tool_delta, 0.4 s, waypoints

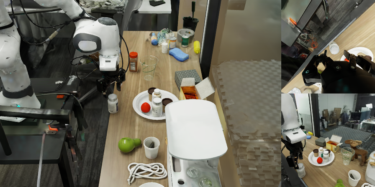R -122 870 1121, 0 100 0, 73 0 69, 66. Camera 973, 0 61 79, 100 0 0

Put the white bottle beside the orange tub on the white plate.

R500500524500500500499
